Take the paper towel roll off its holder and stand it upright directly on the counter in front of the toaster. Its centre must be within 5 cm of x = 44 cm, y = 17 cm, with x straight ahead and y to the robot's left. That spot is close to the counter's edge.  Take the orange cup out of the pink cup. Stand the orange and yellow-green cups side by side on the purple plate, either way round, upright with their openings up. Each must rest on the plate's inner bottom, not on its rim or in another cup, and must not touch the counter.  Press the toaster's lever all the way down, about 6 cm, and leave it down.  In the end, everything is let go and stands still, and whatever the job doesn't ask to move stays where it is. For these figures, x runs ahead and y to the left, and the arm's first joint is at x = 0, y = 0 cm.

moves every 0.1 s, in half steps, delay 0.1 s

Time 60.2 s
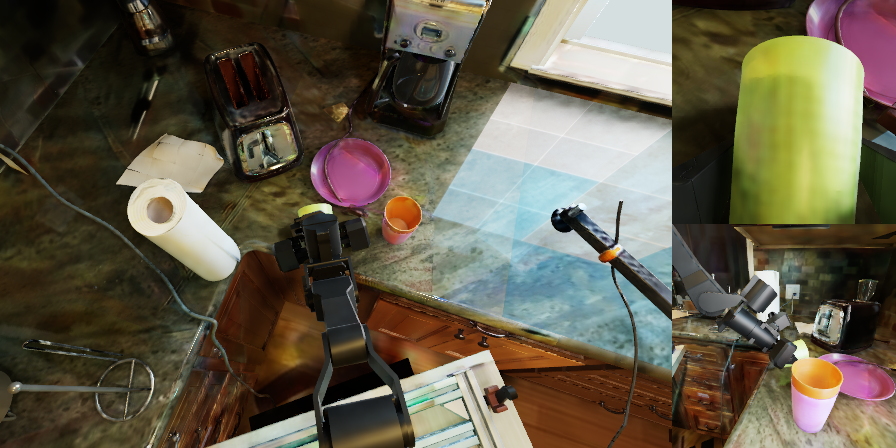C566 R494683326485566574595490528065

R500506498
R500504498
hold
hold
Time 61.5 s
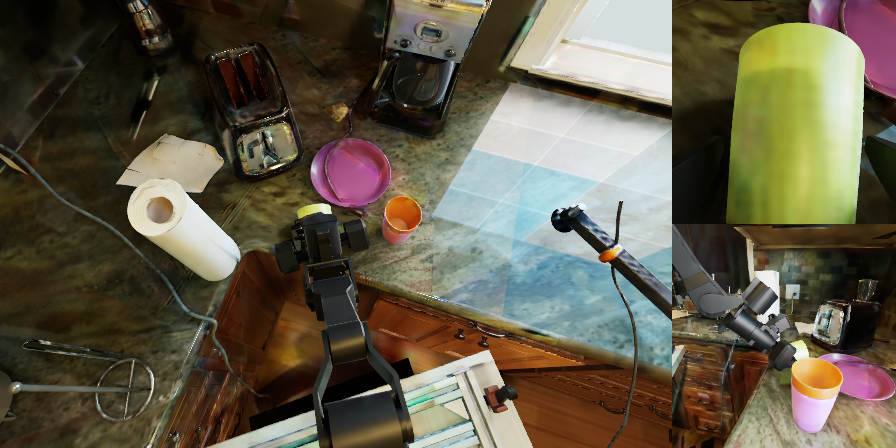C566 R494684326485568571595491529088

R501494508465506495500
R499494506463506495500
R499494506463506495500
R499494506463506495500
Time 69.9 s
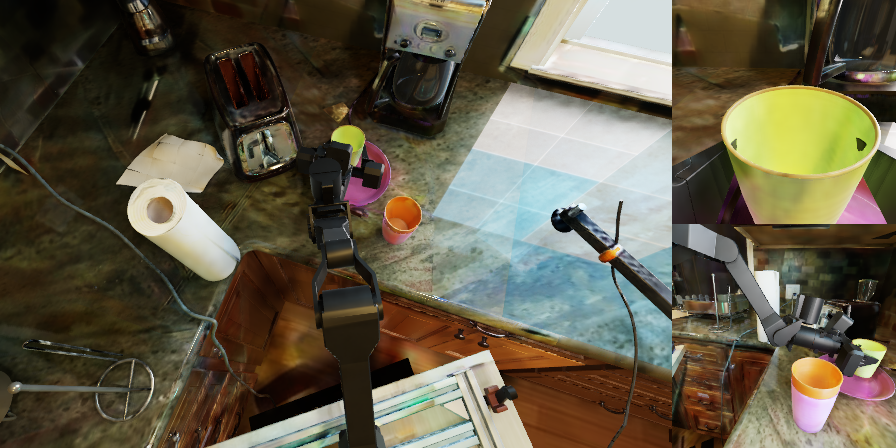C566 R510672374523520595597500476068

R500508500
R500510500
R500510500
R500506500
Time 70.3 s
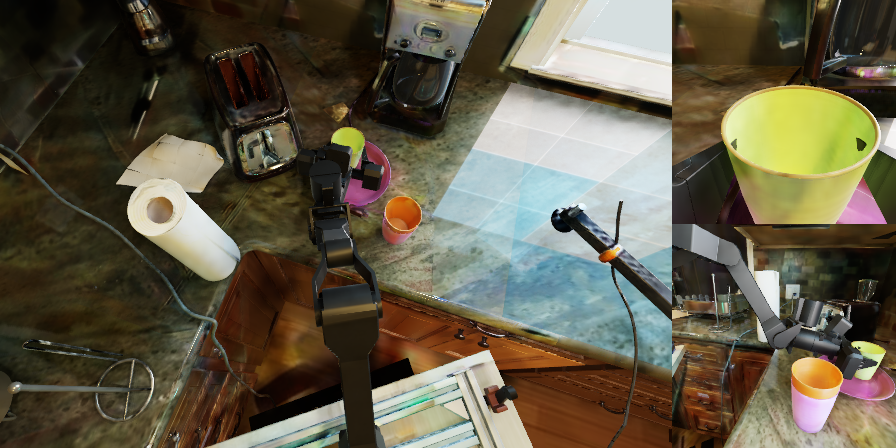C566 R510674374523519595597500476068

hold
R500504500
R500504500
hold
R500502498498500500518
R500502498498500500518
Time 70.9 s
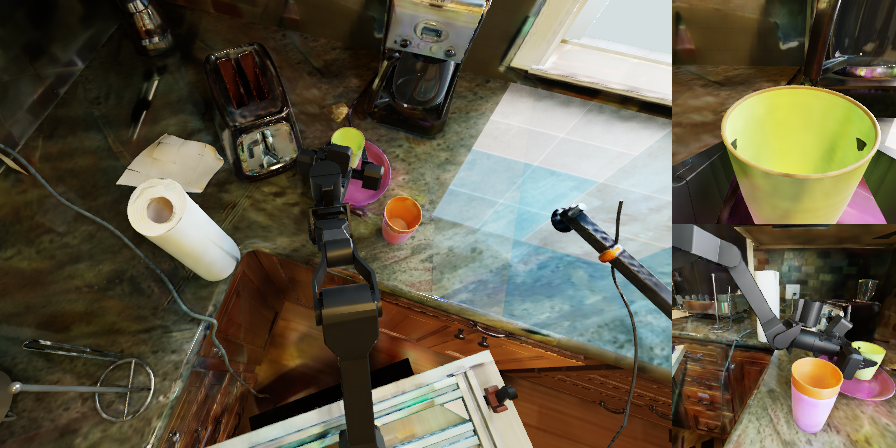C566 R510674374523519595597500476072

R499494490500498500511
R495480482
R495476477
R493476479
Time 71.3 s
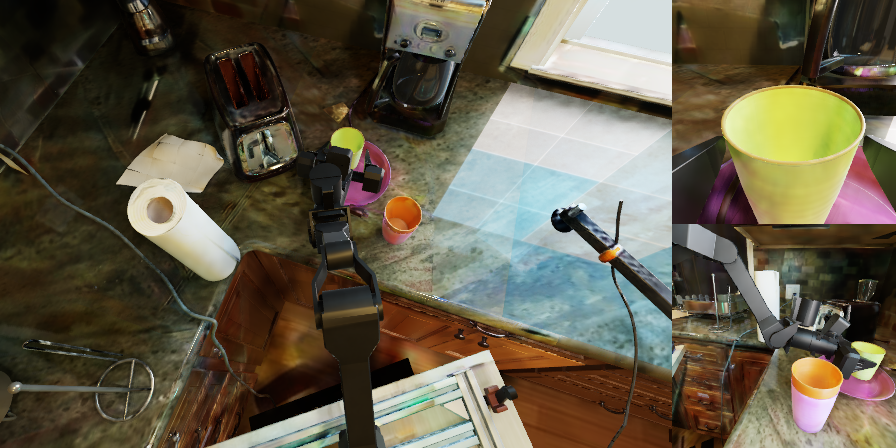C566 R510673372523520595597500477086

R495478479
R497482482
R495482482
R495480480
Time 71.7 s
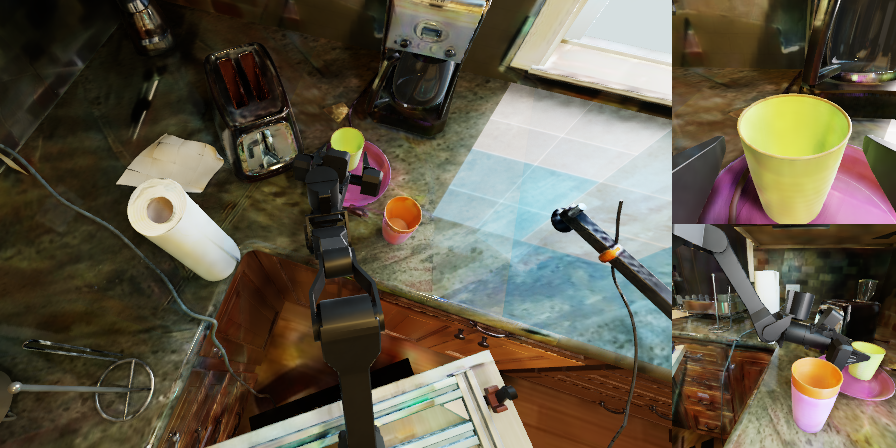C566 R509669368522520595597500477086

R495478477
R495478477
R498482484
R499490494
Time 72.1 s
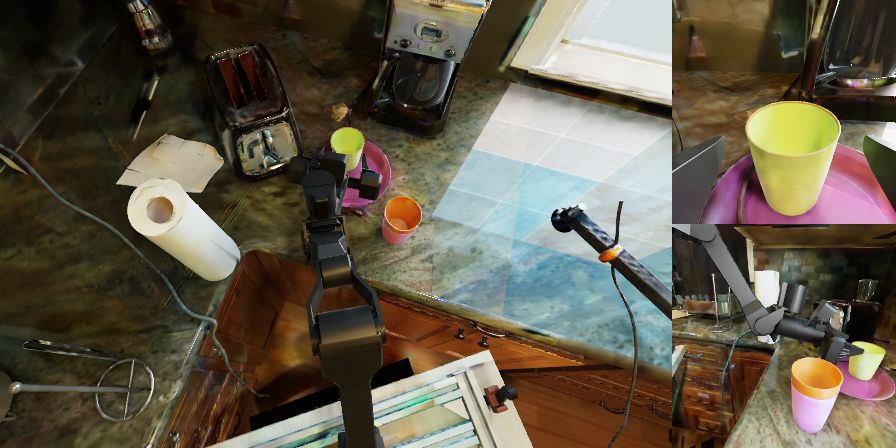C566 R508665364522519596597500477086

hold
hold
hold
R502482500
R502452500
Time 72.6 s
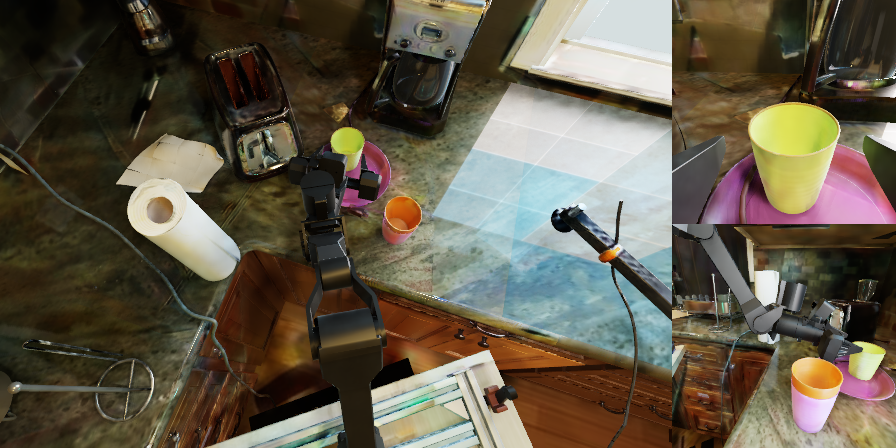C566 R507664364522520595597500477086

R500444500
R500468500
R500492500
hold
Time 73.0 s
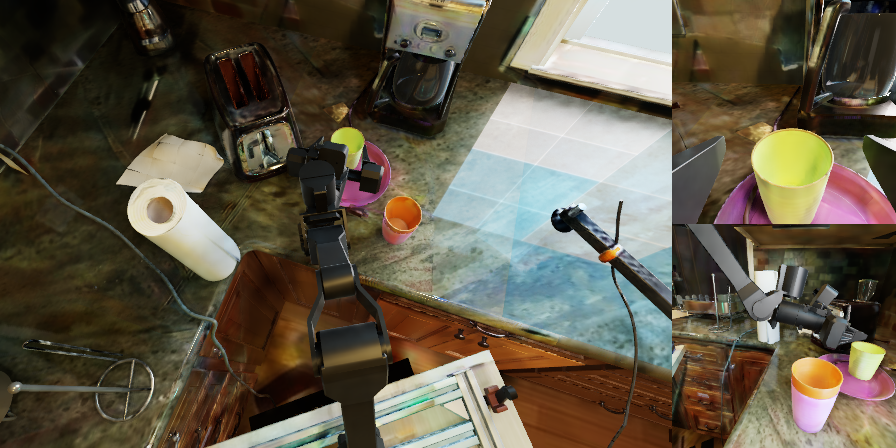C566 R507657364522519596597500477086

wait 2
R504500497498500498500
R515500494492500497500
R530500486486500498500
R545498475480498499500
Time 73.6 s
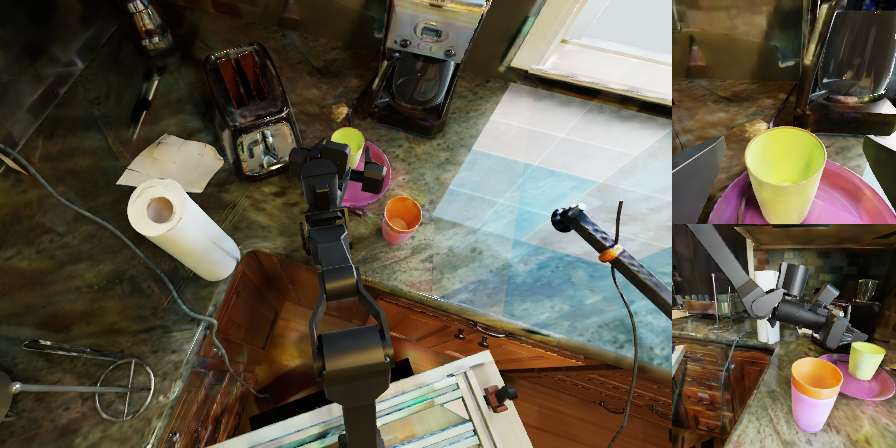C566 R510657363523522595597498477086

R553500464473496498500
R560500453469496498500
R562504439468496501500
R560506427466498505500
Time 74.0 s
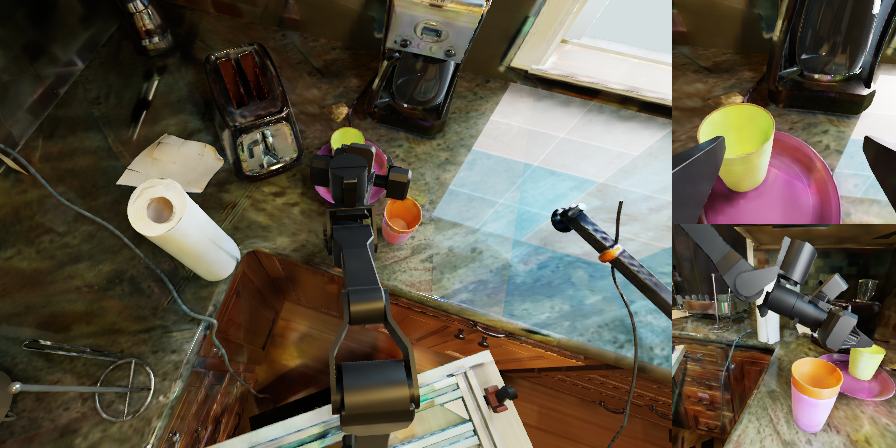C566 R521657355522539589598494479086

R555506417467498507500
R548504412467496509500
R540506411469498511500
R530506417473498512500
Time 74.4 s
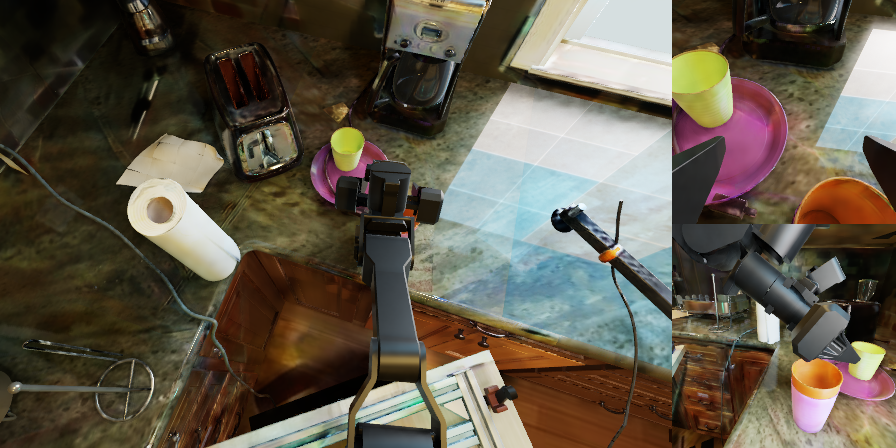C566 R532657338518560578598495482086

R520506428479498511500
R514504443485500508500
R507500467491500505500
R502500486
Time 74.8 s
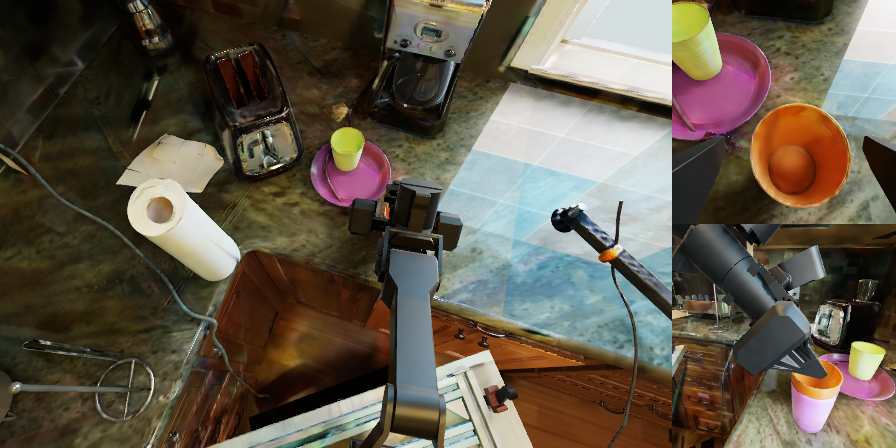C566 R536658325513571570598499482086

hold
hold
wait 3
R503506504
R501510506
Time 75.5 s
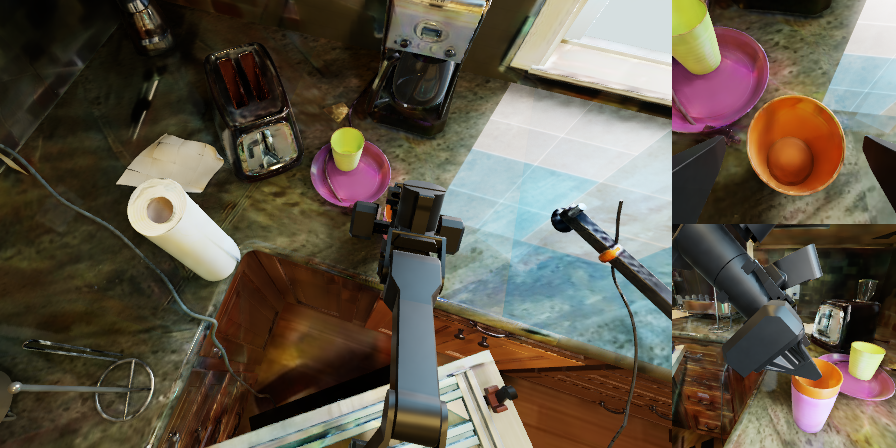C566 R536658324512571569598500482086

R503512506
R503512506
R503512506
R503510504
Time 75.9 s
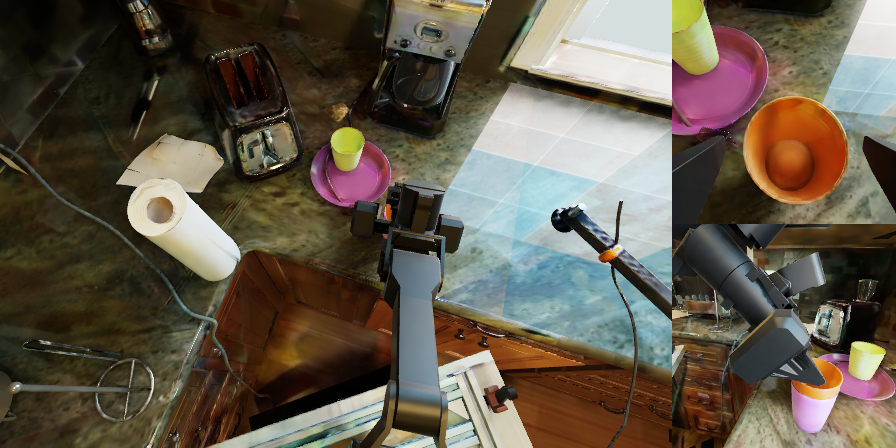C566 R536660325512571569598500482086

R503508504
R501508504
R501510504
R501510504
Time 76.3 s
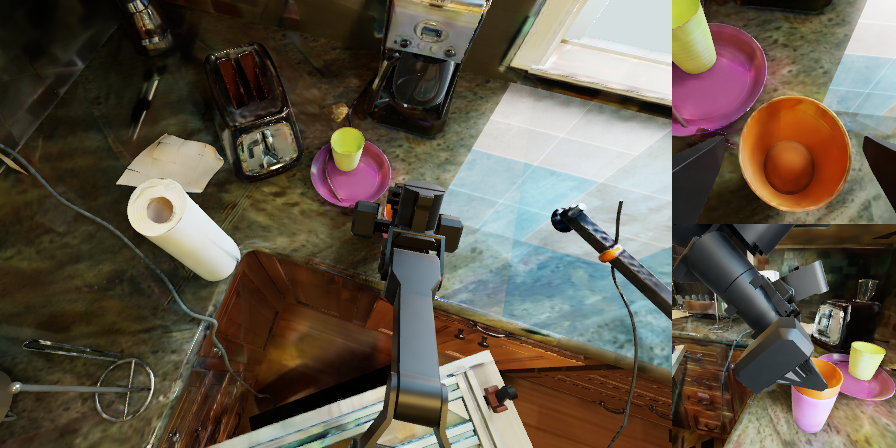C566 R537662326512571569598500482086

R501510504
R501510504
R501508504
R501508504
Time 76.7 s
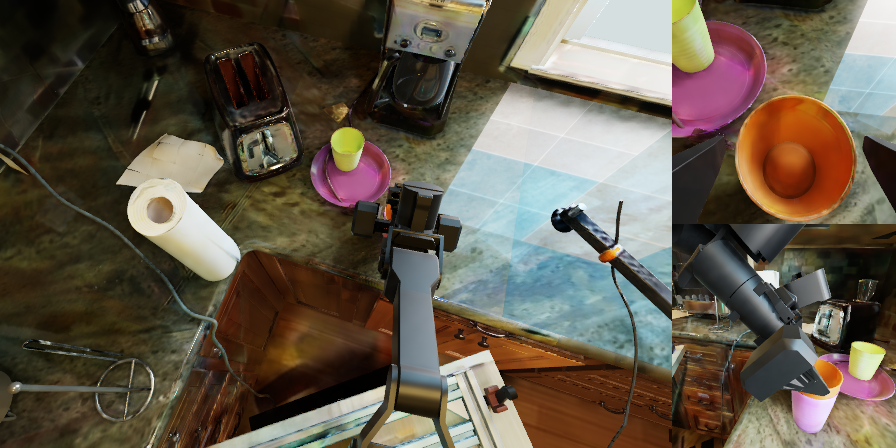C566 R537663327512571569598500482086

R501510504
R501506504
hold
hold
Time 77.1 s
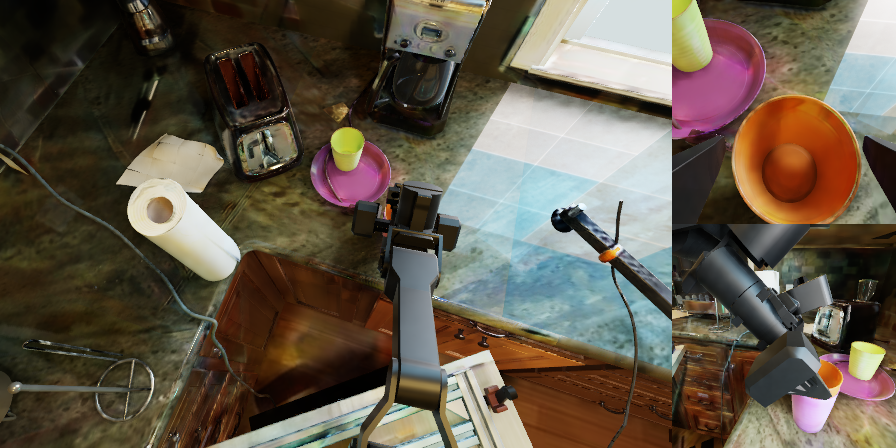C566 R537665327512571569598500482086

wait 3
R500500500500502500495
R500500500502500500495
R500500500500500500492
R500502500500500500492
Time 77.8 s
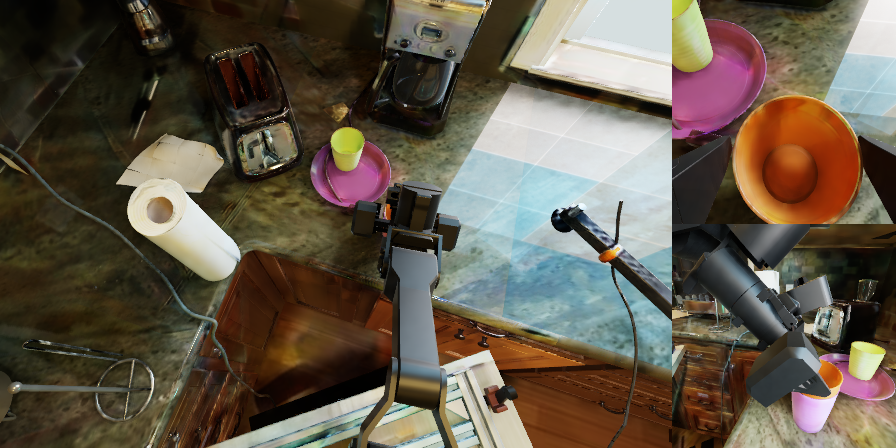C566 R537665327512571569598500483079

R502498500500502500495
R500500500500500500493
R500500500500500500495
R500500500500500500495
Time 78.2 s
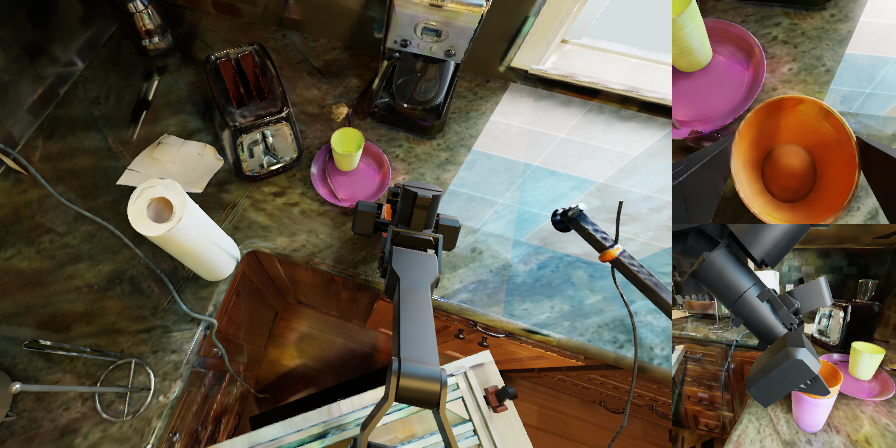C566 R537665327512571569598500482072

R500500500500500500506
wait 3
R500488500
R500476500
R500468500
R500468500
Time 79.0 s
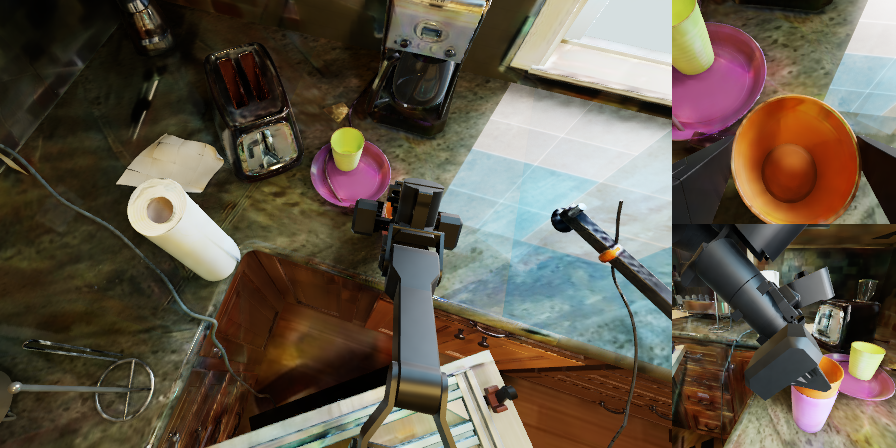C566 R537662327512572569598500482072

R500476500
R500478500
R500474500
R500468500
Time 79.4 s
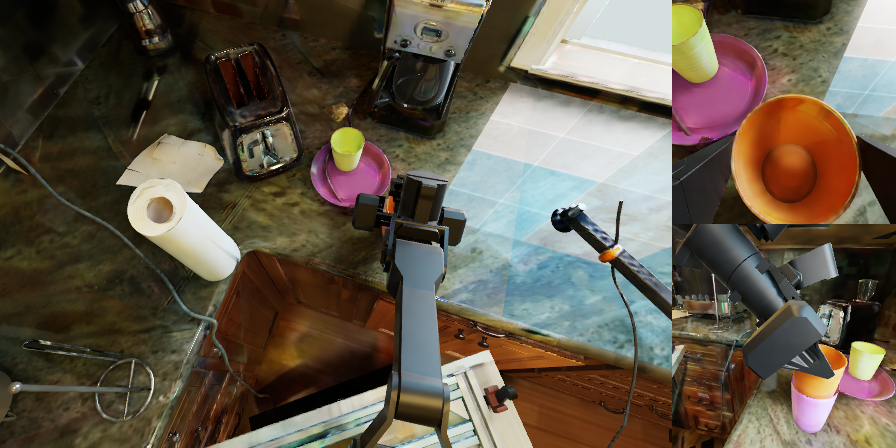C566 R537657327512572569598500482072

R500468500
R500468500
R500470500
R500476498
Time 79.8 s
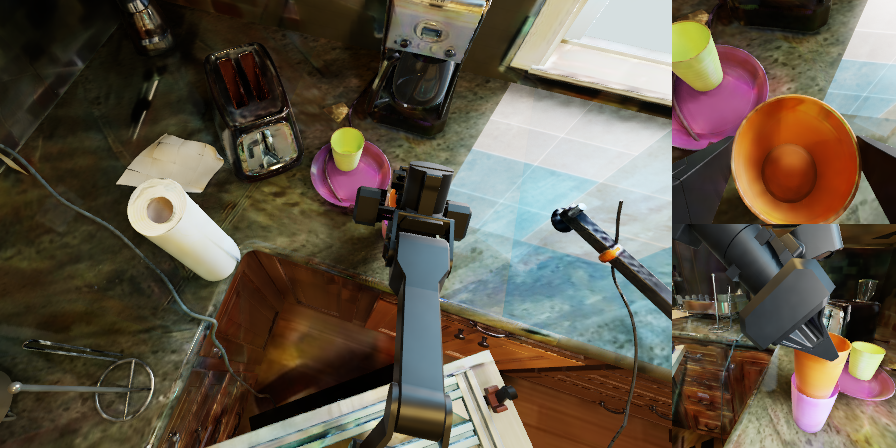C566 R537651327512572569598500482072

R500476498
R500474498
R500468500
R498470500
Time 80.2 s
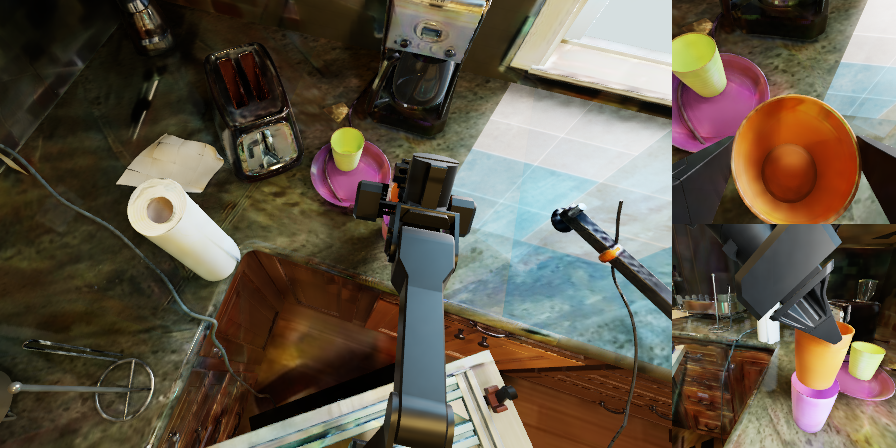C566 R537646327512571569598500482072

R500470500
R500470500
R500478498
R500480498
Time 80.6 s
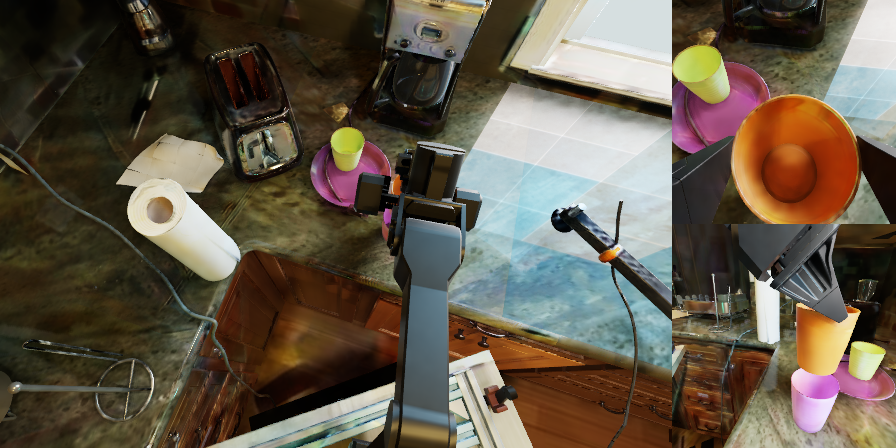C566 R537640327512571569598500482072

R498474500
R500468500
R500480500
R500494500
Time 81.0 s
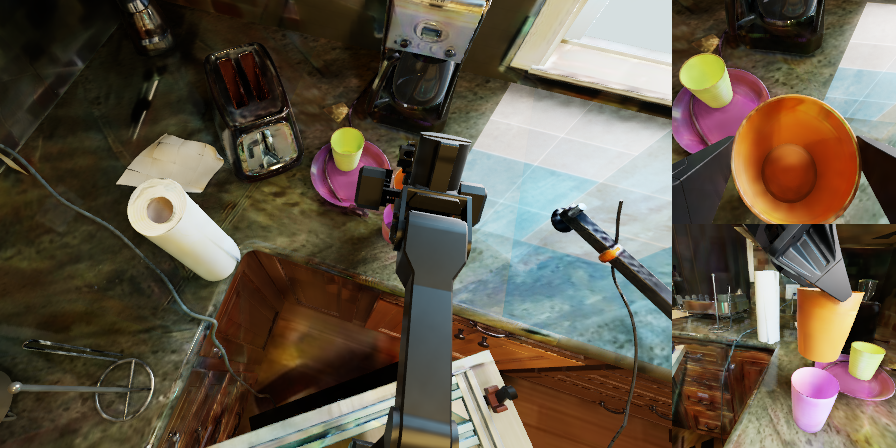C566 R537635327512571569598500482072

hold
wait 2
R492508513500498500500
R473526550502492498500
R444552589502482498500
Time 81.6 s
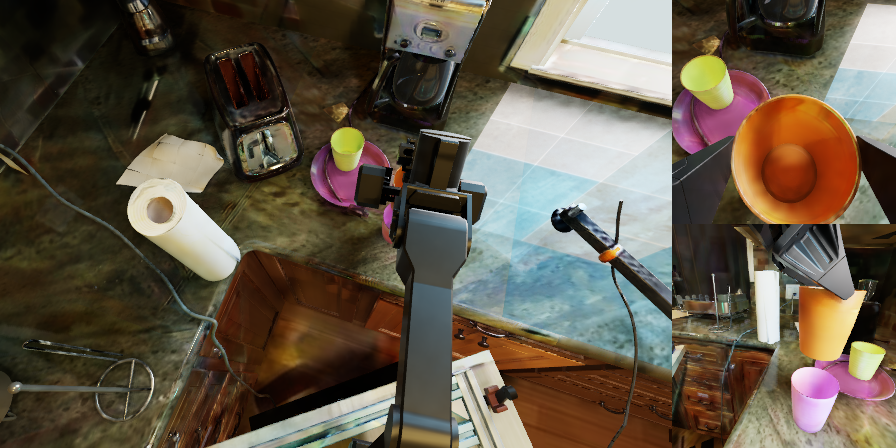C566 R536636330512571569599500484072

R423576610500476498500
R413588608500476498500
R414584589502480498500
R439558555502486498500
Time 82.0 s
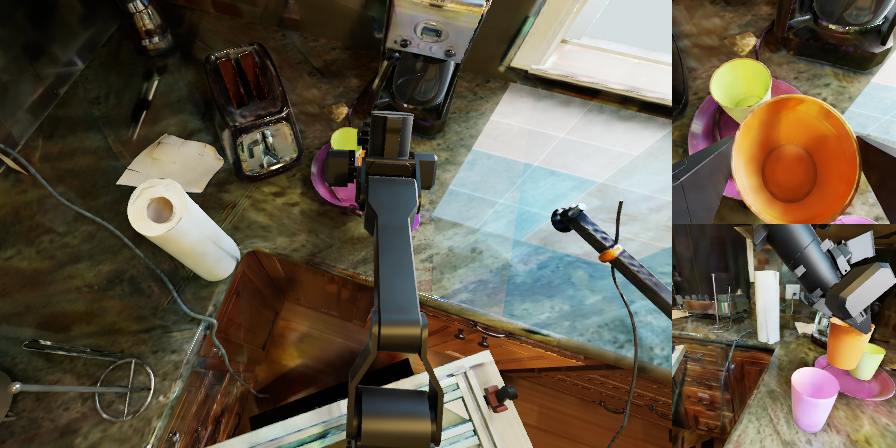C566 R521651350502571570600499498072

R475524524500494500500
R499502504
hold
hold
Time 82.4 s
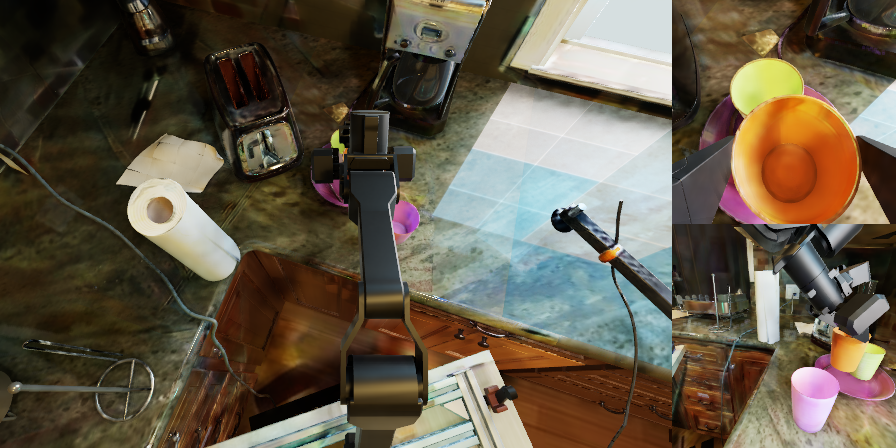C566 R516657355500571570600498503072

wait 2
R500510500
R500520500
R500524500
R500522500
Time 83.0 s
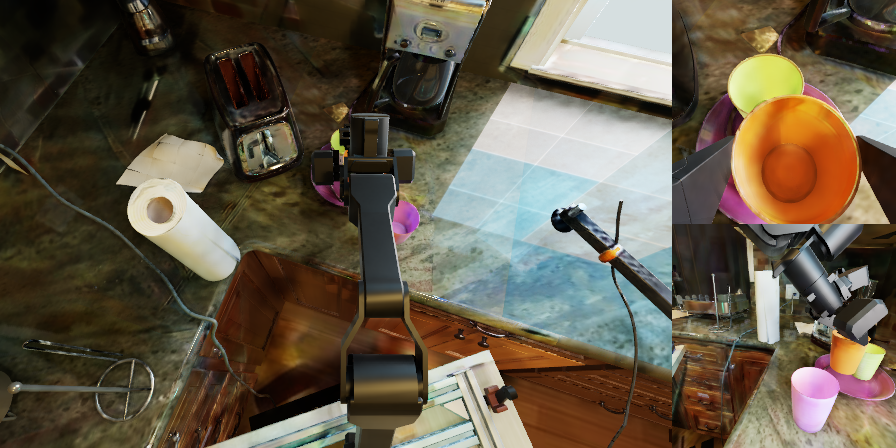C566 R516659354500571570600498503072

R500520500
R500518498
R500516500
R500516500
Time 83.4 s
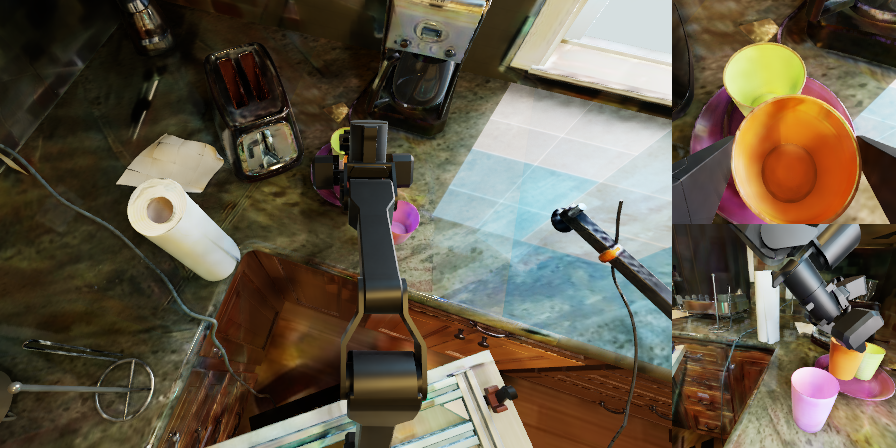C566 R516662354500571570600498503072

R500508500
R500508500
R500508502
R500512500
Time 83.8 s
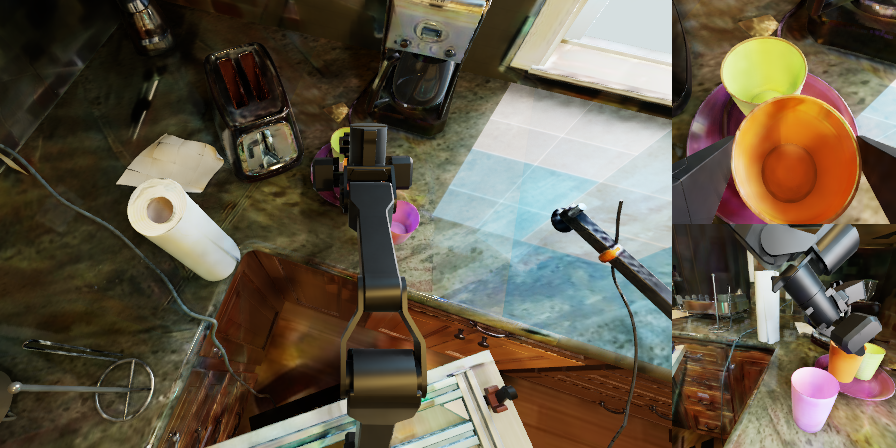C566 R516664354500571570600498503072

R500510500
R500510500
R500512500
R500512500
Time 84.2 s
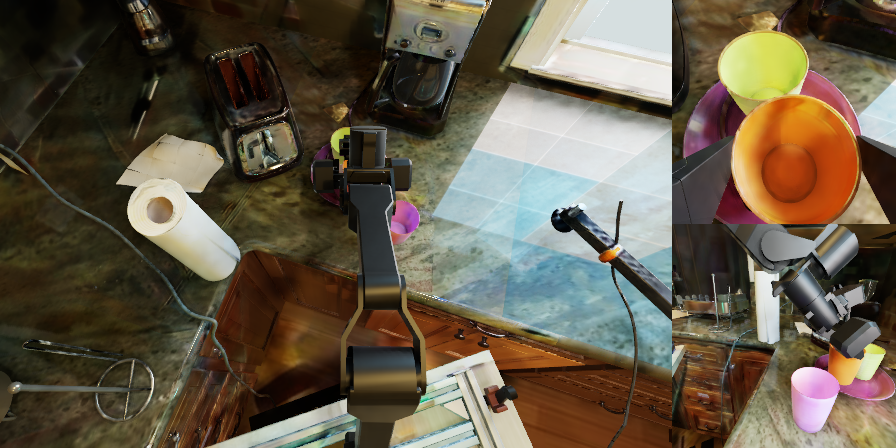C566 R516666354500571570600498503072

R500510500
R500510500
R500512500
R500512500
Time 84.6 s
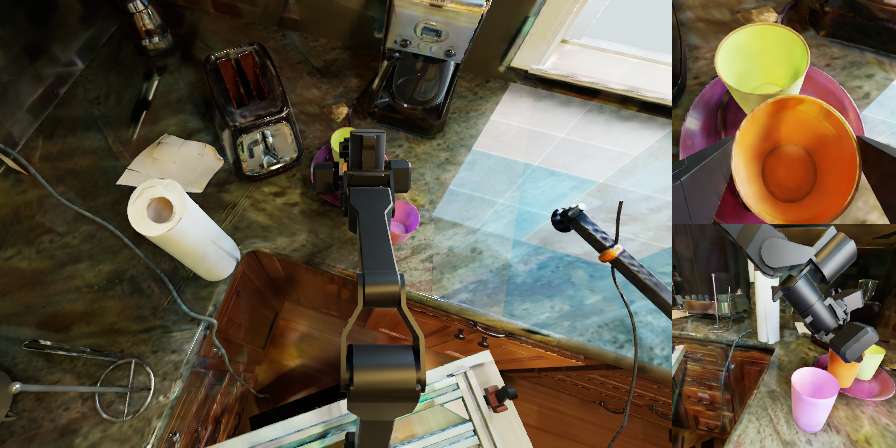C566 R516668354500571570600498503072

R500508500
hold
hold
hold
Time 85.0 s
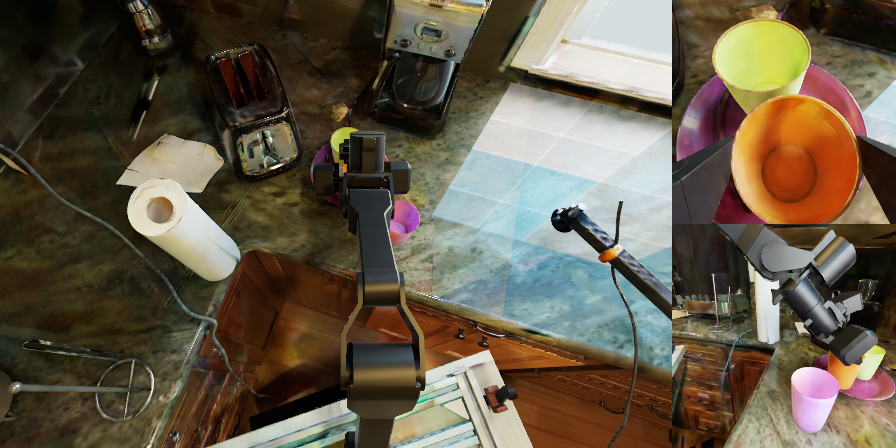C566 R516669354500571571600498503072

hold
R500500500500500500515
R500498500500500500515
R499490494498500500509
R501478490
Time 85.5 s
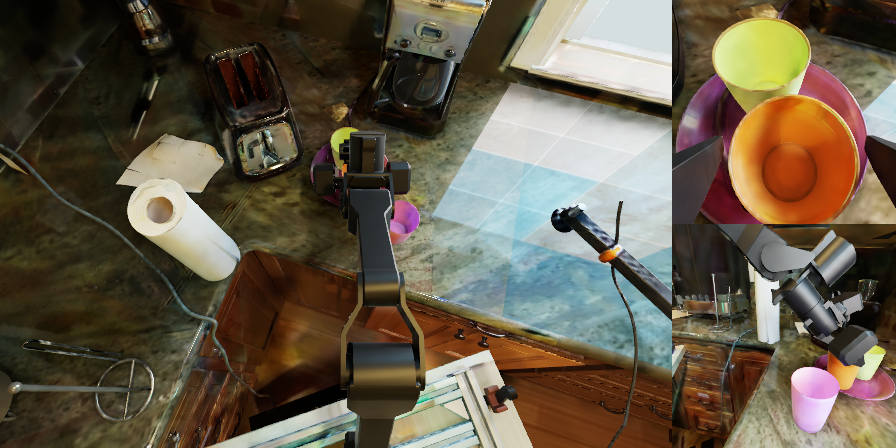C566 R516669354500571570600498503087

R500468488
R500470488
R498472488
R500472488
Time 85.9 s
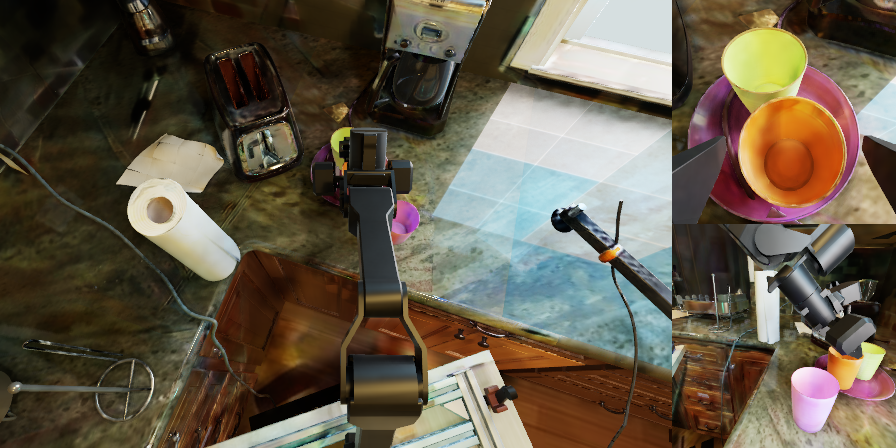C566 R516664352500571570600498503085

R500472486
R500472486
R500474488
R501484496
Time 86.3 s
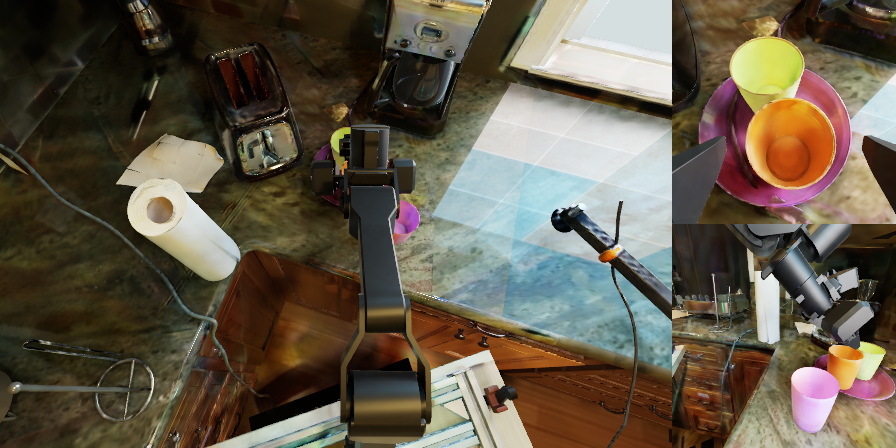C566 R516659349500572570600498503085

R500494500
hold
hold
hold
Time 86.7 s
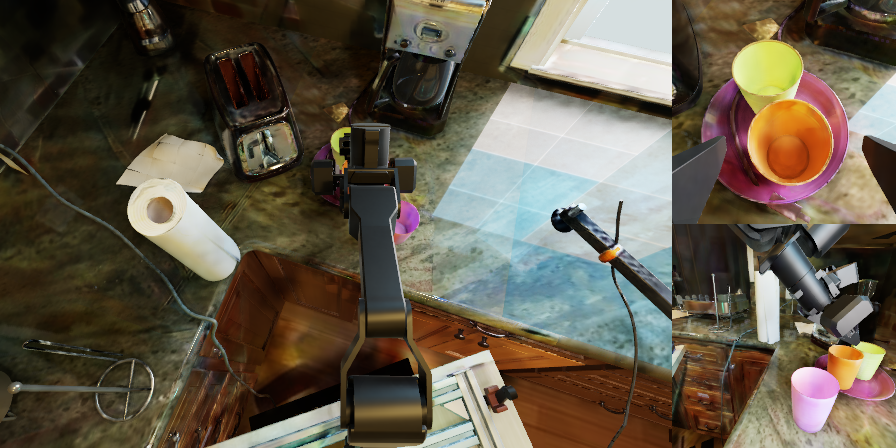C566 R516657349500571570600498503085

hold
hold
hold
hold
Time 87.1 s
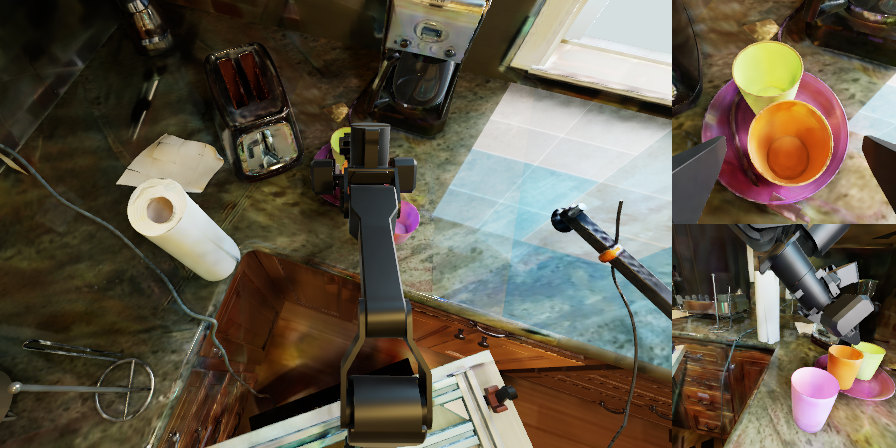C566 R516657349500571570600498503085

hold
hold
hold
hold
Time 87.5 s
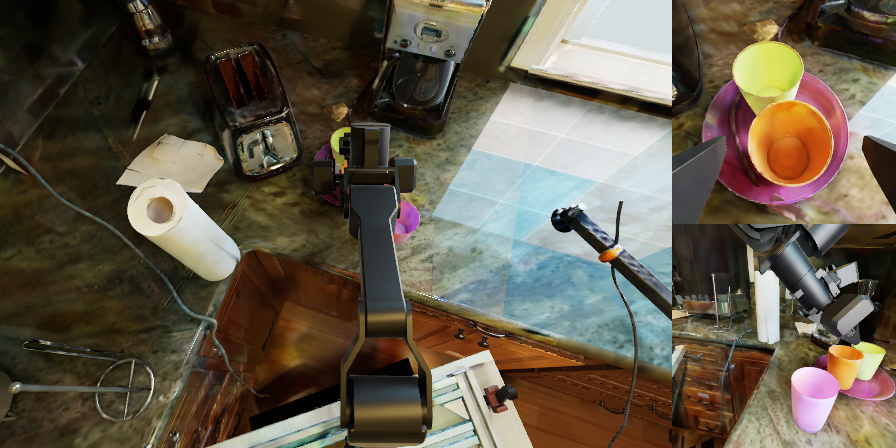C566 R516657349500571570600498503085

hold
hold
hold
hold
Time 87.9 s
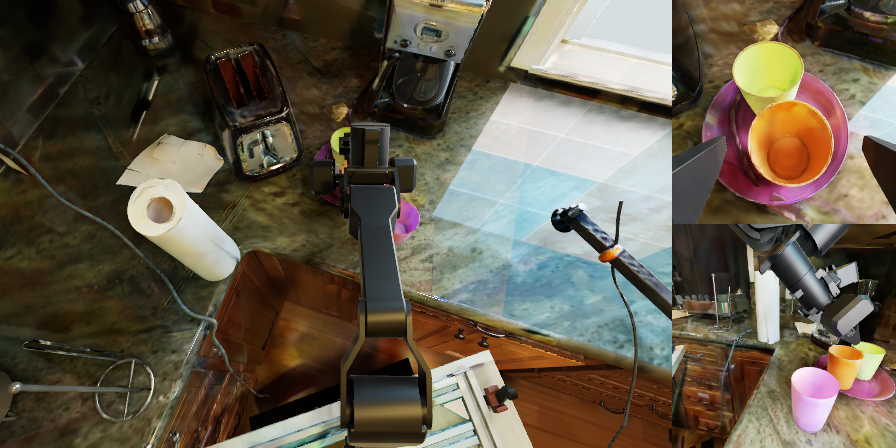C566 R516657349500571570600498503085

done
